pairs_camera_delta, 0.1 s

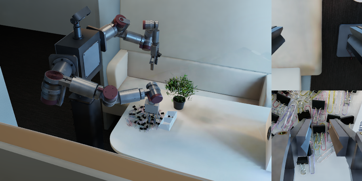R 105 195 1906, 5 62 78, 97 17 -19, 26. L 142 -180 2313, -2 83 56, -36 52 -78, 82. Camera 1267, 0 -83 -56

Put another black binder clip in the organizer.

R: position x=+0 y=+6 z=+4 rotation rx=-0.1 ry=-0.1 rz=-0.1 | L: position x=+0 y=+2 z=-1 rotation rx=+0.0 ry=+0.1 rz=+0.0
